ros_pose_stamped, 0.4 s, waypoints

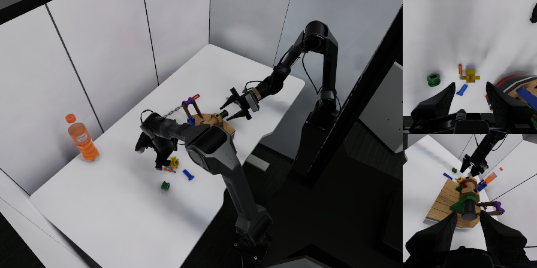R 318 -67 111, 48 81 -34, 75 -17 64, 46. L 389 209 69, -6 -18 -98, 32 -93 16, 67. Camera -38 620 937, 36 -51 -78, -82 -57 0
right_pose: {position: {x: 0.3177, y: -0.0673, z: 0.1105}, orientation: {x: -0.512, y: -0.638, z: -0.569, w: 0.083}}
right_gripper: {position: 0.0461}
left_pose: {position: {x: 0.3894, y: 0.2093, z: 0.0694}, orientation: {x: 0.983, y: 0.158, z: -0.044, w: 0.086}}
left_gripper: {position: 0.0666}

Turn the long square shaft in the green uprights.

right_pose: {position: {x: 0.3168, y: -0.0666, z: 0.1130}, orientation: {x: -0.510, y: -0.636, z: -0.572, w: 0.085}}
right_gripper: {position: 0.0463}
left_pose: {position: {x: 0.3897, y: 0.2092, z: 0.0696}, orientation: {x: 0.983, y: 0.158, z: -0.043, w: 0.087}}
left_gripper: {position: 0.0677}
